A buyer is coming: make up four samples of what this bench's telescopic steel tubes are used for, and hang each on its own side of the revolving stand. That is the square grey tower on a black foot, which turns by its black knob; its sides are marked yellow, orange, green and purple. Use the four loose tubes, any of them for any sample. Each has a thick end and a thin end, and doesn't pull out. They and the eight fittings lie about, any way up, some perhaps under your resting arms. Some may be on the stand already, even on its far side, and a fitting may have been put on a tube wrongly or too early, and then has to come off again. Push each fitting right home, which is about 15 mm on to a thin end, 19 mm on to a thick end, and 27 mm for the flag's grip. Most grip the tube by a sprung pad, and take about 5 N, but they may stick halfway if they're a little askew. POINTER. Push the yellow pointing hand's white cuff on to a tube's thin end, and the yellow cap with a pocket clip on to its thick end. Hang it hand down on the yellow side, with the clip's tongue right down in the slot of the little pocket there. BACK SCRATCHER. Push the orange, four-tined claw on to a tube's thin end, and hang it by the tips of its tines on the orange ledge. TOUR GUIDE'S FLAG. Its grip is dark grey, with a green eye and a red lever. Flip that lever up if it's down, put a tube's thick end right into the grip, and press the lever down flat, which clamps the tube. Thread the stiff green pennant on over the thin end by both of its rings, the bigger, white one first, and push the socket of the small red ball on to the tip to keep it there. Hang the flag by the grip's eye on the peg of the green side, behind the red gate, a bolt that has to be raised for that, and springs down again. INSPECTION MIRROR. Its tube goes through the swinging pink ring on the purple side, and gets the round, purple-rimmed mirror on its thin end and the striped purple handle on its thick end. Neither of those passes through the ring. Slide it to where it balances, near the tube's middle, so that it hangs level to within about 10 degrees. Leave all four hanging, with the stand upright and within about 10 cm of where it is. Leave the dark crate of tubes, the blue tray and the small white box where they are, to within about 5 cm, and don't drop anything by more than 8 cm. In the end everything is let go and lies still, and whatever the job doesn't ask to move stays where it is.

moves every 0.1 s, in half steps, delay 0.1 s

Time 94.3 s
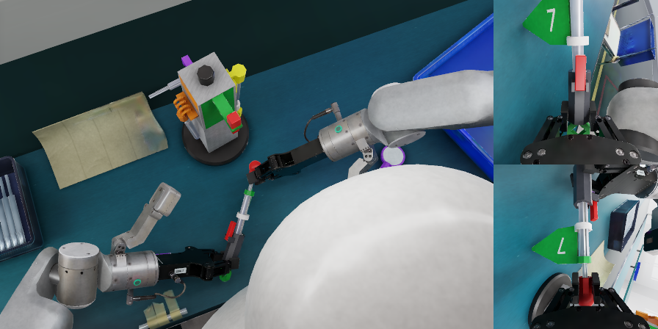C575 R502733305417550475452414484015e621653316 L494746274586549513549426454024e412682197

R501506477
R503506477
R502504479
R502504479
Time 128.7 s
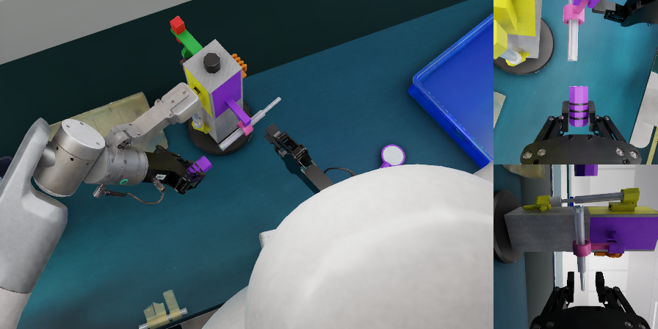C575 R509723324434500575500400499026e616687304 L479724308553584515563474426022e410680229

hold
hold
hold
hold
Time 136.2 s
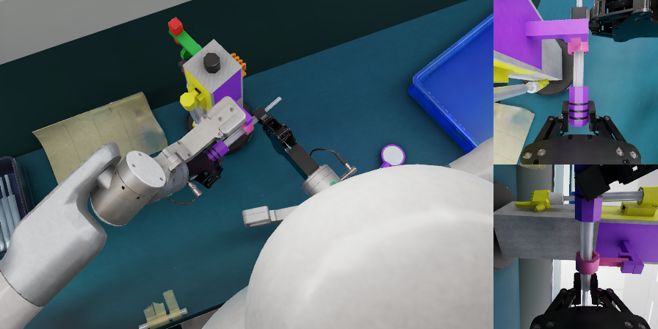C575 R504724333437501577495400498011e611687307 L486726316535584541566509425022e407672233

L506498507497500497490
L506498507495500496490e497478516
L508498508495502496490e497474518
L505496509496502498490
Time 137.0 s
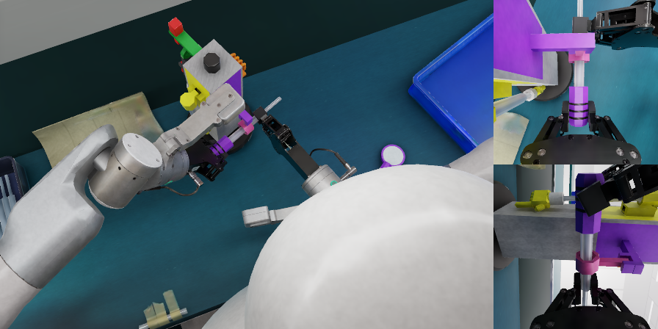C575 R504724333437501577495400497011e611687307 L488726318540585535566500425022e407669238

L508498508
R497500497 L507496505
R497500497 L500500500500500500490
R497500497
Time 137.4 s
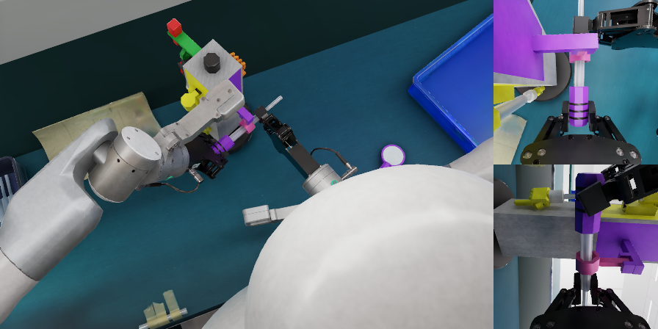C575 R504724333437501578495400497011e611687307 L488726318540585533566498425022e407666239

R497500497
R497500497
R497500497500500500524
R497500497500500500524
R499500497500500500519
R504502502
R504502502
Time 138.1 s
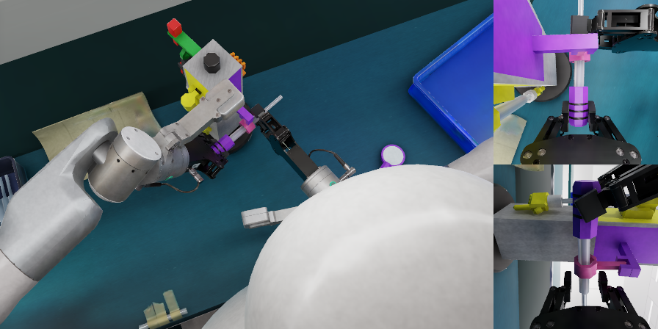C575 R503723332436501577496400497033e611688307 L488726318540585534566498425022e407666239

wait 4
R517500481
R532500461
R542508459494494498500
R544510469491490496500
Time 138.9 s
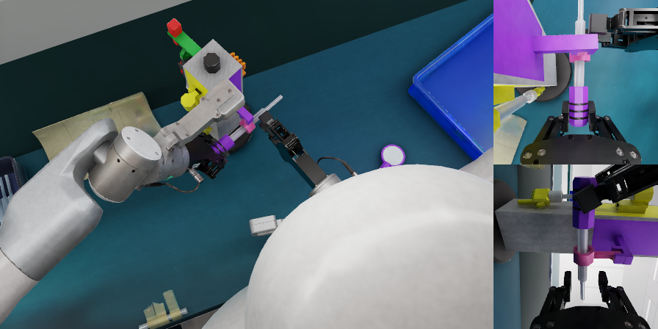C575 R508723328436501577495400497033e614686306 L488726318540585534566498425022e407666239

R555516498482480490500
R561524515473468486500
R580522532467464479500e612352463
R591524533462464473500e619364416
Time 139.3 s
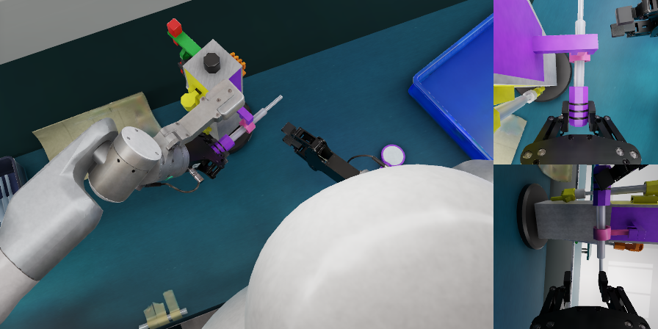C575 R518729325423519561486402514033e628669304 L488726318540585534566498425022e407666239

R598524531462470466500
R593520527463472464500
R586516518462478462500
R582516518463482460500
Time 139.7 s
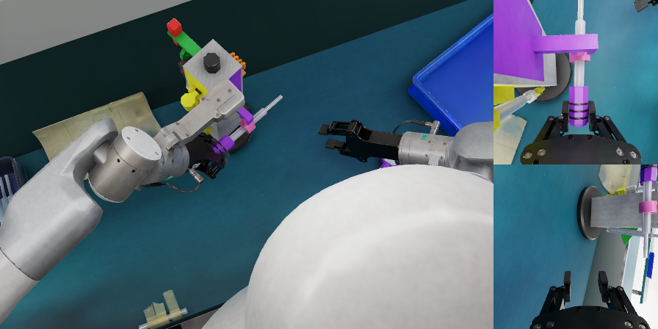C575 R537737326421555528456418537033e645650288 L488726318540585534566498425022e407666239

R572514505463484460500
R570516500463486456500
R564516488462490453500
R558516486464492452500
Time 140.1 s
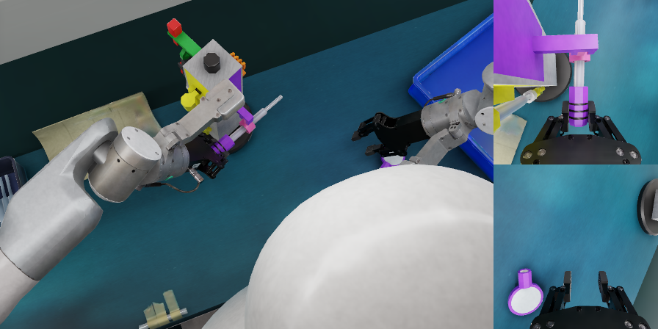C575 R555743323447585494427458554033e646648287 L488726318540585534566498425022e407666239

R549514482467496455500
R541512481470498459500
R529508484479498469500
R519506491485498478500e481514529
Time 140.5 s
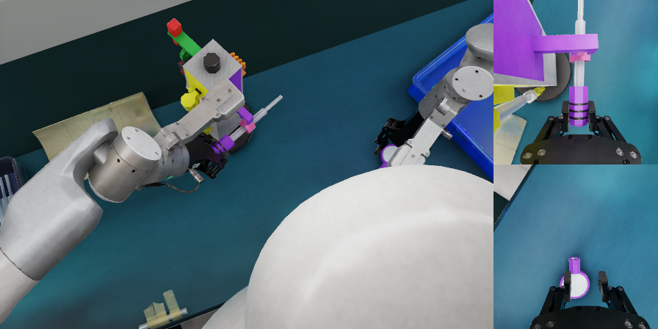C575 R565746319472593475419491558033e642648295 L488726318540585534566498425022e407666239

R510502498492500488500e491514511
R501504498
R499502497
hold
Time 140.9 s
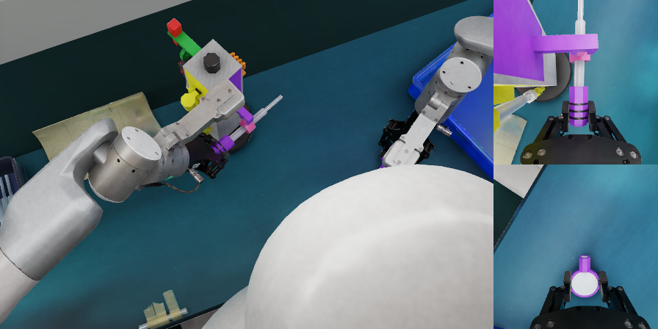C575 R567747318479593470419500558033e639650298 L488726318540585534566498425022e407666239

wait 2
R493520495503500499500
R488540488505500498500
R489546480
R492544479
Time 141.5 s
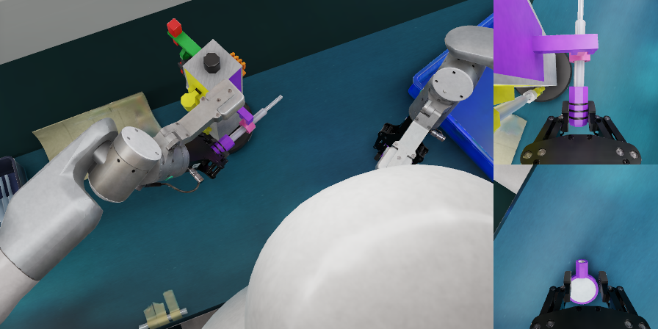C575 R565752317479594473419499558033e638651299 L488726318540585534566498425022e407666239

R498526488
R502510494
hold
hold
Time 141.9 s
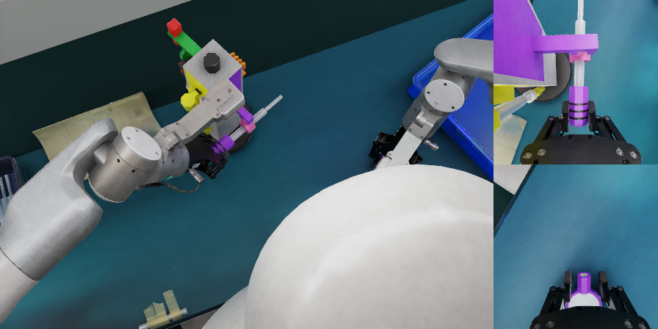C575 R564756315480594473419499558033e637652301 L488726318540585534566498425022e407666239

hold
R503502499501500498466
R503502499501500498466
R501500498498498499478
R500500500500498500485
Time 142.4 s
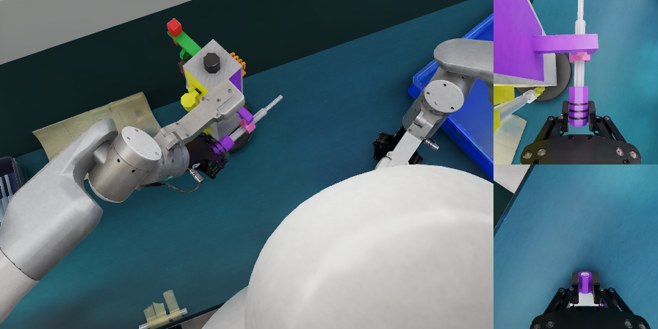C575 R564756315480594473418500558015e637652301 L488726318540585534566498425022e407666239

R499500502500500500485
R500500500500500500485
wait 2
R499478502
R497458503501500503490
R475454518515504515490
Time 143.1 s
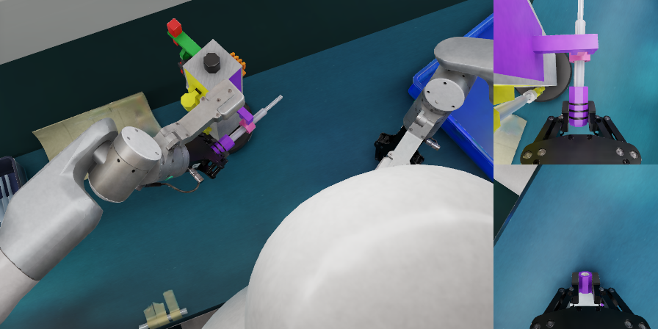C575 R564754315481594472418500557015e638652300 L488726318540585534566498425022e407666239

R460460526525506522490
R445458537536508533490
R430454546543510541490
R429454543545510543490
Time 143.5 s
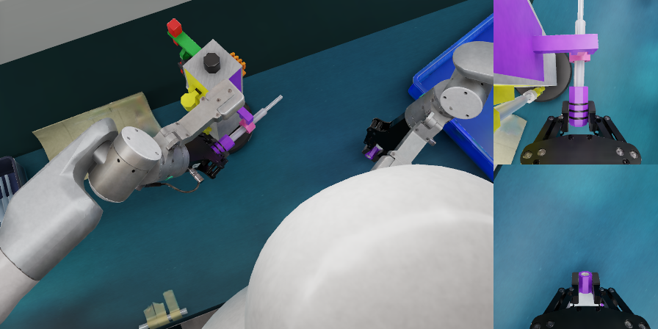C575 R554745322461592494424472558015e643649293 L488726318540585534566498425022e407666239

R428456541545510543490
R430458537545510543490
R428458534545510543490
R431462533543510542490
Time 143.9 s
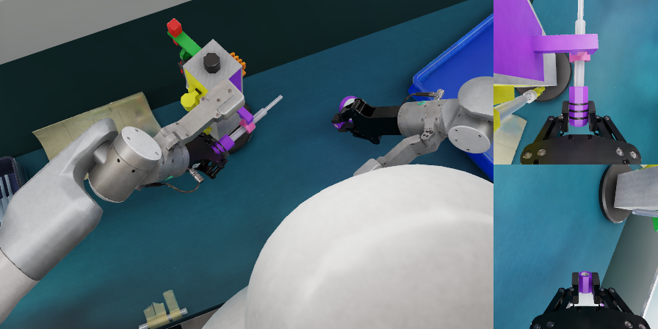C575 R538735333435570528445430545015e645649288 L488726318540585534566498425022e407666239

R427464532543508542490
R433470530541506537490
R439474526536506533490e461558544
R453482519526504526490e468554530
